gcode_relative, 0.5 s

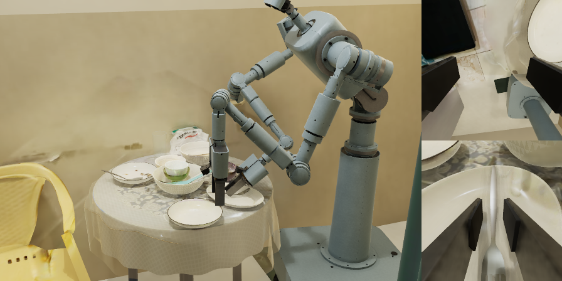R 364 47 26, 76 7 -65, 9 -100 -1, 26. L 456 420 197, 1 3 -100, -1 -100 -3, 88. Camera 624 1774 882, -10 -93 -34, -99 11 0

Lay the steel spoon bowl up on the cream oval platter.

T1 G91 G1 X-1.3 Y1.2 Z13.7 A-0.1 B-0.1 C0.0 S25.2
